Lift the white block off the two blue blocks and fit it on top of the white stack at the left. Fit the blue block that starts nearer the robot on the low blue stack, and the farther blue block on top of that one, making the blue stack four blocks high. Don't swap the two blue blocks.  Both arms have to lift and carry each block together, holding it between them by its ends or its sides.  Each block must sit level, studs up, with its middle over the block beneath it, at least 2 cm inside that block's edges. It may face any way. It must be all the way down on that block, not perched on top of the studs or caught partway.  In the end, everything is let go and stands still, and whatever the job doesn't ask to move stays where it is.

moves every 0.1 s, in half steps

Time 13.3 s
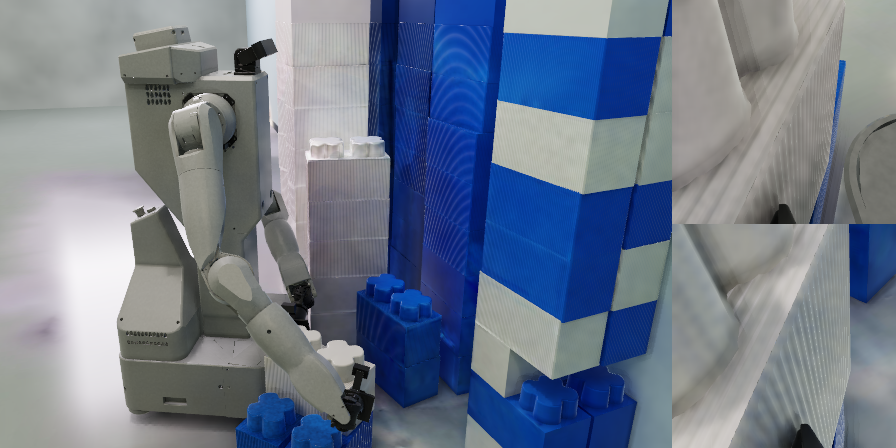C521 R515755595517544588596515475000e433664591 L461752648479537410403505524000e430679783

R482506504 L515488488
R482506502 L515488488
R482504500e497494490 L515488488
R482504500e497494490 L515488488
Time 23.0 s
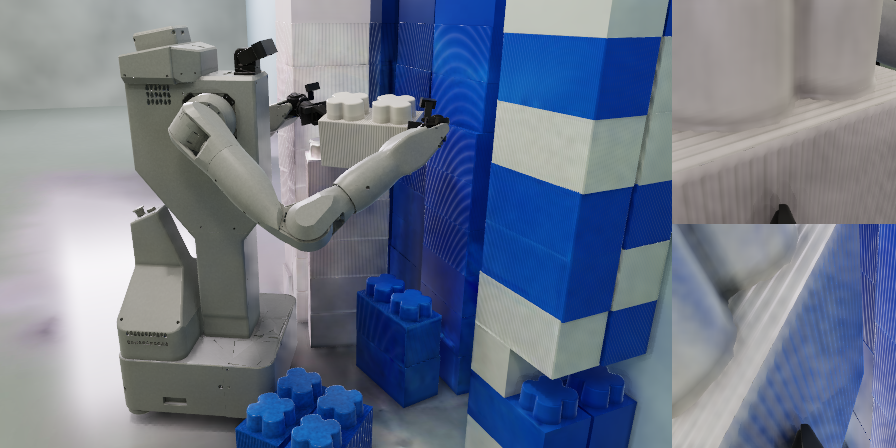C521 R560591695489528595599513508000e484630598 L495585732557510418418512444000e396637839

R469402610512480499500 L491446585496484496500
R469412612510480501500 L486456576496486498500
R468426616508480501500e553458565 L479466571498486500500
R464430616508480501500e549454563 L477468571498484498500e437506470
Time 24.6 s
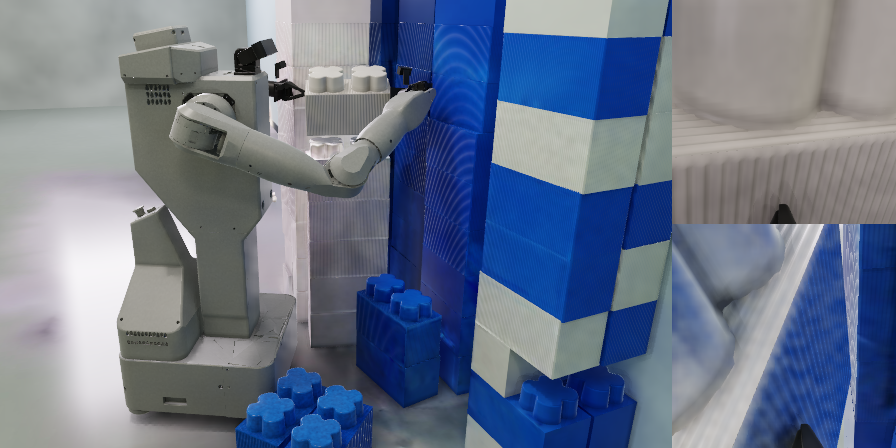C521 R548578775464523590593510535000e505614652 L473573784593507463463509408000e349648795

R467476536506490501500 L495514511500494502500
R470468517506490501500 L500506498
R472468505506490501500 L501504492
R472468505508492501500 L503504492
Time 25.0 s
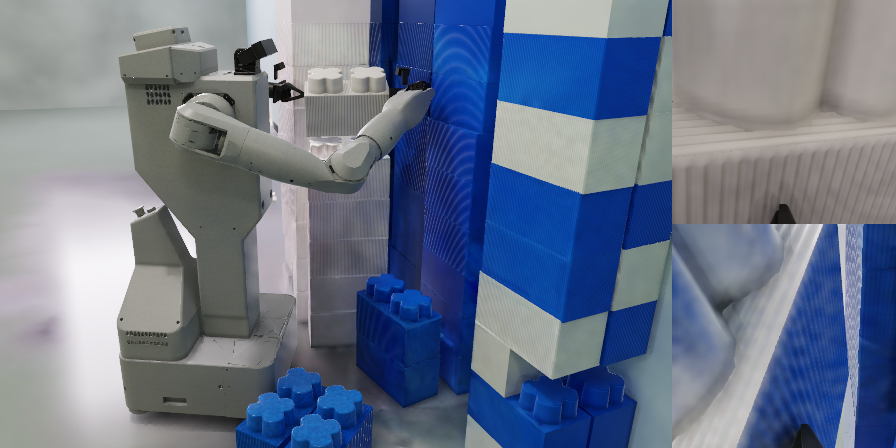C521 R547579779463524590593509536000e506612654 L472574787594508467466508406000e347649791

R472470505508492503500 L503502494
R472474505506492503500 L501502492
R472474505506490503500 L501502492
R472474505506490503500 L503504494
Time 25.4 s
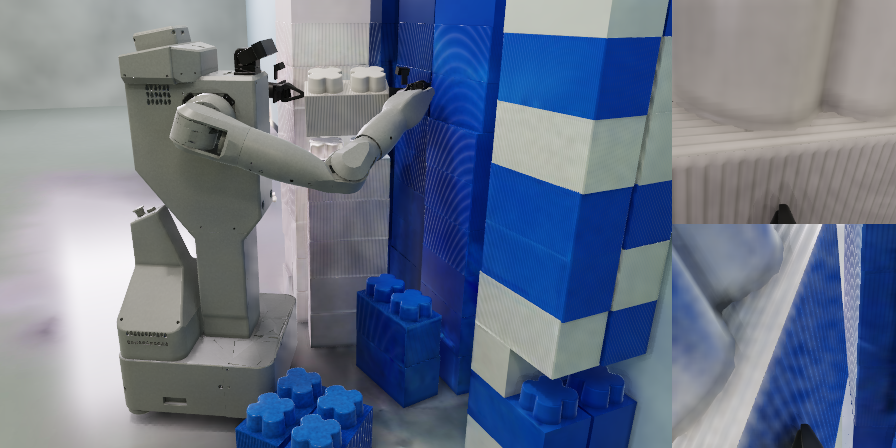C521 R547579779463524590593509536000e506612654 L472574786594508467466508406000e347649791

R472474505506490503500 L503504494
R472472505506492503500 L501502494
R472472505506492503500 L501502494
R472474505506492503500 L501502494
R472474505506492503500 L503504494
R472474505506492503500 L503504494
R472474505506492503500 L501502494
R472478503500492504500 L503504486496506500500
R474484501496492502500 L502506478490510501500
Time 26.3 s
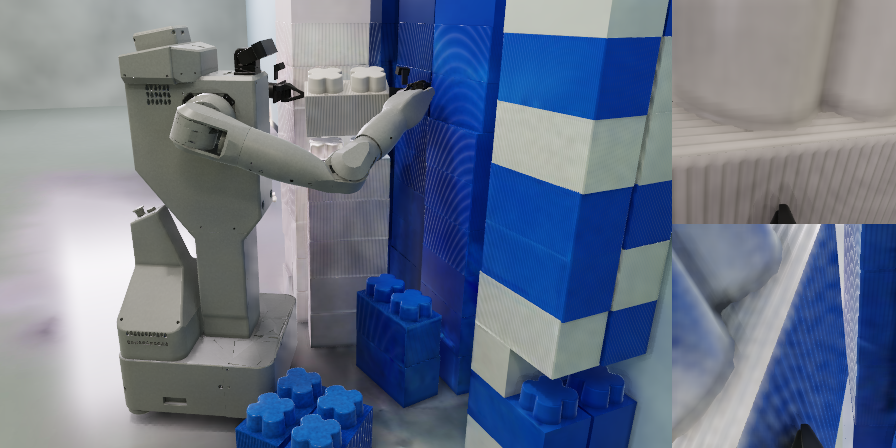C521 R547579779463525590593510535000e506611653 L472574786594507466465506406000e347649790

R476484497492492501500 L501508472486514499500
R475486495488490501500e516450480 L501506470484514500500
R475484495490492501500e516448478 L501504474486512499500e495500486
R477478494492492501500 L504506477490510499500e489496489
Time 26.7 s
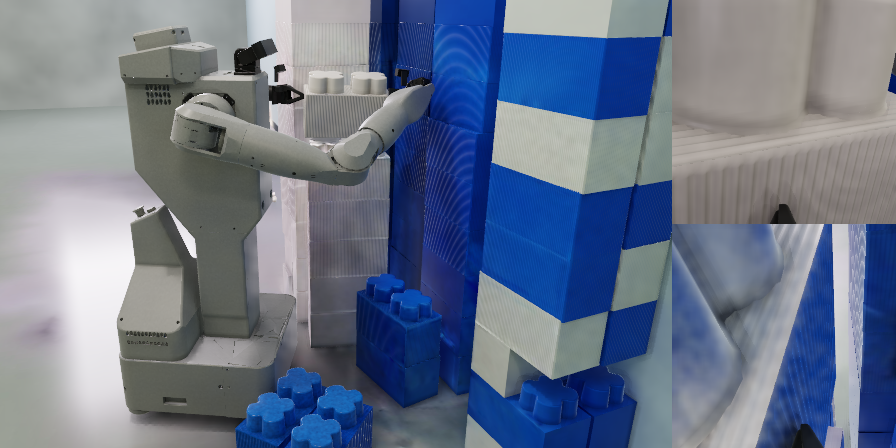C521 R547582778463534586593513535000e508606651 L472575781591502458458496409000e348651788

R478476500498494502500 L505506485496506498500
R476476504502492504500 L501504492
R474480505504492504500 L502502496
R476482504504492504500 L502502496
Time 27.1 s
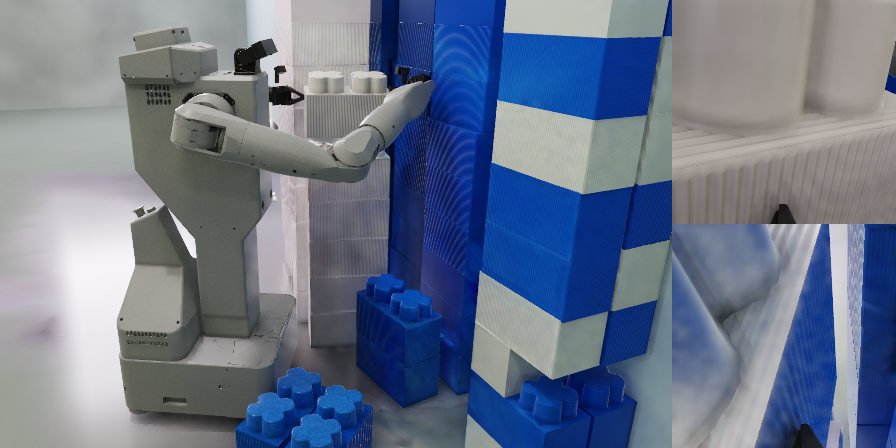C521 R547581777463536586593513535000e508604650 L472575780590501456456494410000e347651786

R477480506504494504500
R475480507504494504500
R477480506504492504500
R478484504504492504500
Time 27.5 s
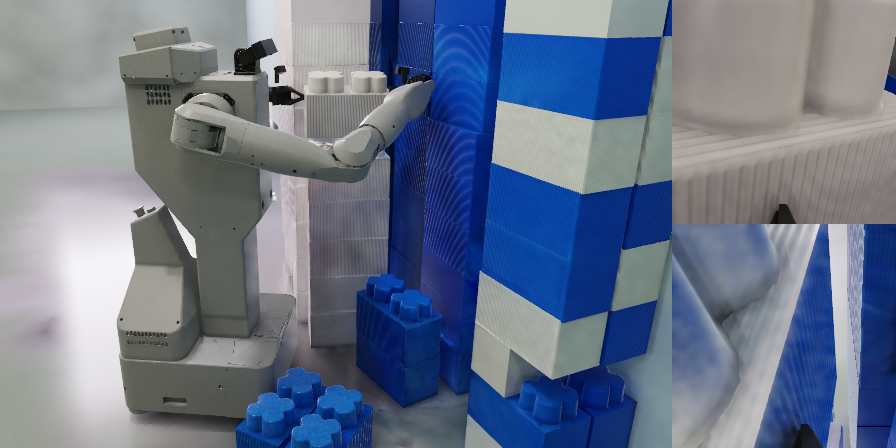C521 R547580777463536586593513535000e508604650 L472575780590501456456495410000e347651786

R476482504504494504500
R476482504504494502500
R478484504504494502500
R478482504504494504500
R478484504504494504500
R477484506504492504500
R479484506504492504500
R478482504504494504500
R478484504504494502500
R477484506504494502500
R477488506504494504500 L502508498
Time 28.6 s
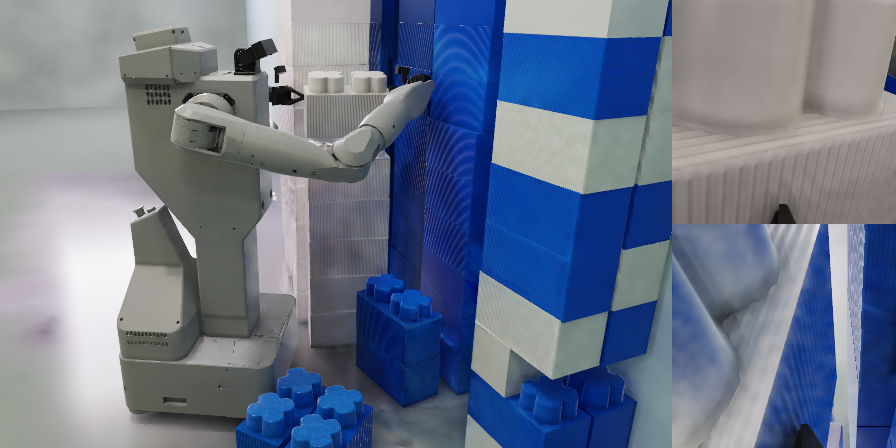C521 R547580777463536586593513535000e508604650 L472575779590501456456495410000e347651786

R479496506504494504500 L502512498
R477504506504494502500 L502520498
R477512506504494502500e501498490 L502528496
R477520506502494504500e501498488 L502532498
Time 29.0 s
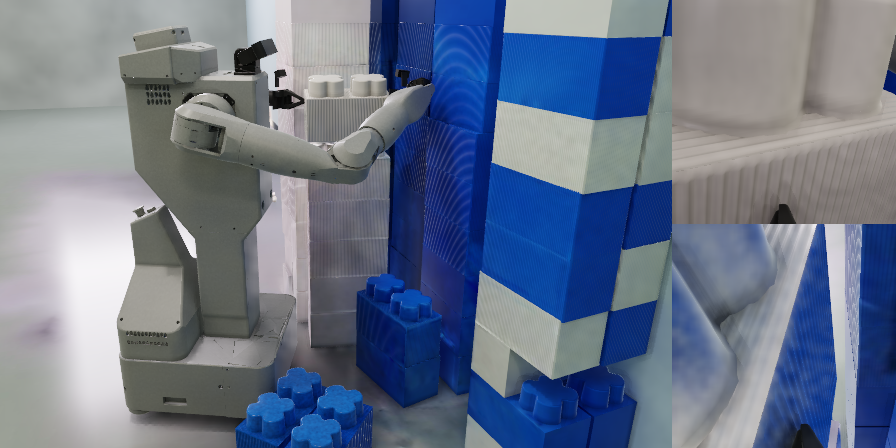C521 R547584777463535586593513534000e508605648 L472580779590501456456495410000e345651781

R477522506502492504500 L502532498500500502500
R477512506504492502500 L502532496e502514458
R477516506504494502500 L502532496500500502500e507520455
R477508506504494502500 L502518500
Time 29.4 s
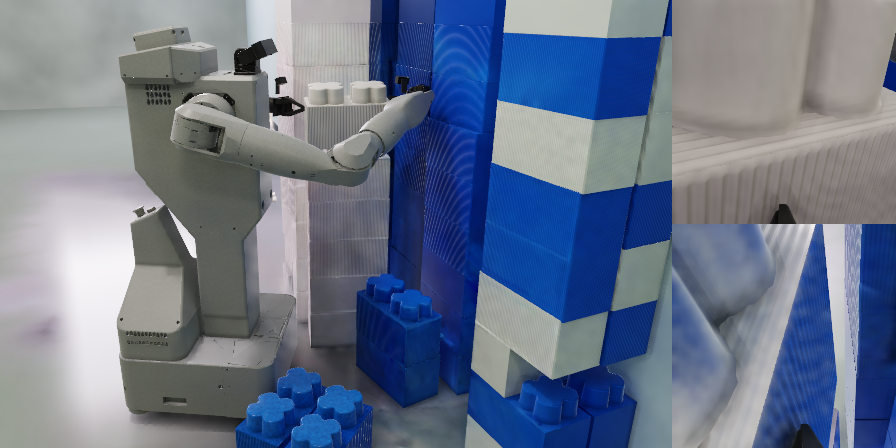C521 R547588777464536586593512534000e508606647 L472585779589502455456495411000e345653774

R475498507504492504500 L500506500
R477488506504492502500
R477488506504494502500 L502502496
R477488506504494502500
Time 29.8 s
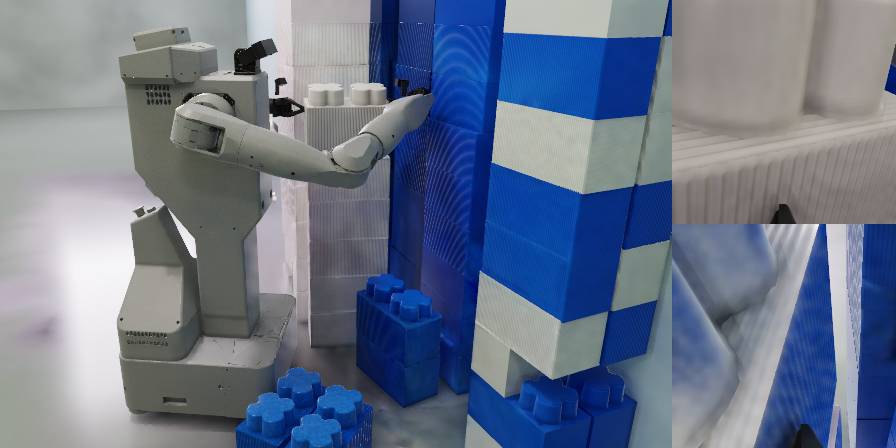C521 R547590777463535586593513534000e507607647 L472586779590502456457494410000e345654771

R477486506504494502500
R477486506502494502500
R477486506502494502500
R477486506504494502500
R477488506504494504500
R477488506502494504500
R477486506502492502500e504490500
R477484508504492502500
R477486506504494504500
R477486506504494502500
R477486506502494502500
R477486506502494504500
R477486506502494504500
